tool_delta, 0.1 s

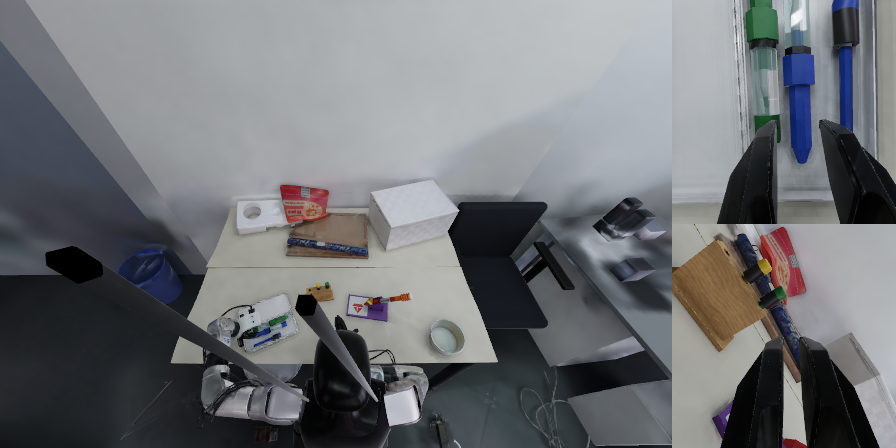R 9 903 342, -35 -3 94, 51 -84 17, 6. L -298 966 320, 38 90 23, 40 6 -91, 19. Camera 1019, 0 75 66, 100 0 0

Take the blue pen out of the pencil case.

R500500500500500500499 L494504517493496497499
